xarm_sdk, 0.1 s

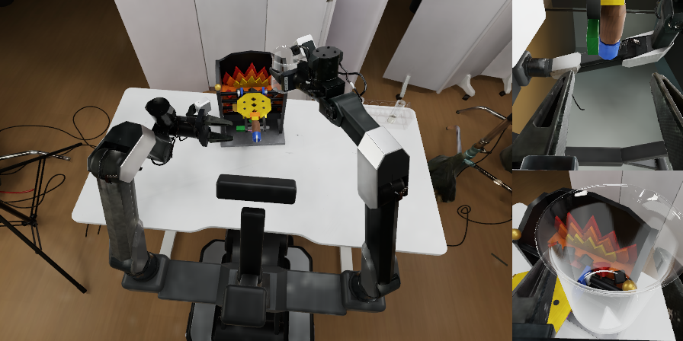R 489 -45 352, 78 55 -28, 57 -82 -3, 73. L 328 99 256, -6 -100 3, 4 2 100, 60. Camera -163 -15 902, 50 3 -87, 8 -100 1
right.set_servo_cartesian([489.0, -44.9, 351.6, -174.3, -73.5, 29.2])
right.set_gripper_position(656)
left.set_servo_cartesian([328.4, 99.3, 255.9, 88.5, 2.2, -3.6])
left.set_gripper_position(539)

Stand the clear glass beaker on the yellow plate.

right.set_servo_cartesian([475.5, -18.9, 354.3, -174.2, -73.5, 31.0])
right.set_gripper_position(286)
left.set_servo_cartesian([328.7, 99.4, 255.7, 88.5, 2.2, -3.6])
